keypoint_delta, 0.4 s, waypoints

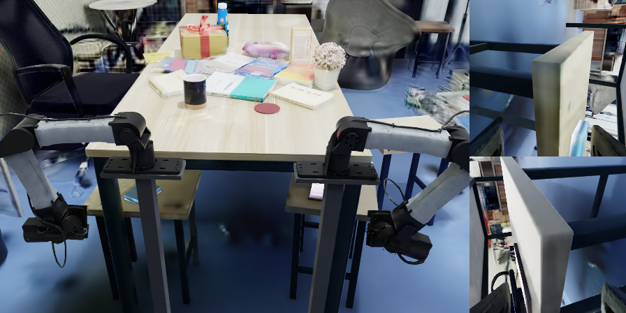R 437 847 1053, 0 36 93, 0 93 -36, 63. L -499 869 1108, 6 39 92, 3 -92 39, 60. Camera 580, 0 50 87, 100 0 0

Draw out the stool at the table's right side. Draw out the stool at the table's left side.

R499512547498502498497494503 L506523552496493498501487508
